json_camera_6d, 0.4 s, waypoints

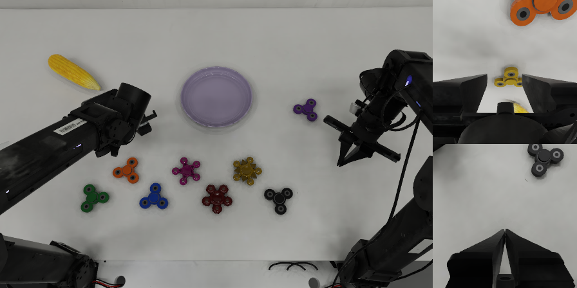R 289 44 674, -28 73 63, -81 -53 25, 0. L -232 -31 730, -26 -3 96, -86 46 -22, 48. Camera 700, -1 -41 -91
{"right": {"position": [0.289, 0.044, 0.674], "rotation": [-0.509, 0.440, -0.740, -0.814, -0.526, 0.247], "gripper": 0.000}, "left": {"position": [-0.232, -0.031, 0.730], "rotation": [0.437, 0.887, 0.150, -0.861, 0.460, -0.217], "gripper": 0.048}}

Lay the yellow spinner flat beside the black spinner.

{"right": {"position": [0.290, 0.044, 0.674], "rotation": [-0.507, 0.441, -0.740, -0.815, -0.525, 0.246], "gripper": 0.000}, "left": {"position": [-0.267, -0.047, 0.771], "rotation": [0.446, 0.891, 0.078, -0.869, 0.453, -0.199], "gripper": 0.049}}
